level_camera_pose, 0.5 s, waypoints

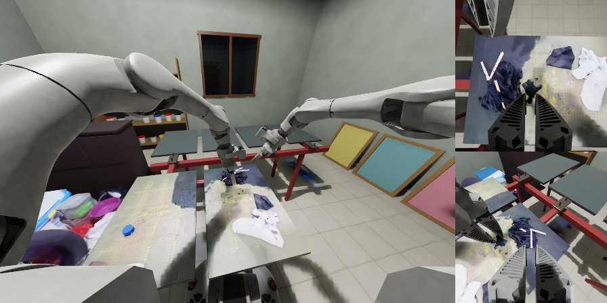R 154 438 642, -46 85 26, 50 1 87, 23. L 34 515 553, 20 98 5, 20 1 -98, 25. Base. Camera 591, 0 50 87, 100 0 0
R539610411454585526550501587023 L508629388520598505520501402025 B500500500

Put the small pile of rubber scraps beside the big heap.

R539610411454585526550501587024 L510634388519598505518501402015
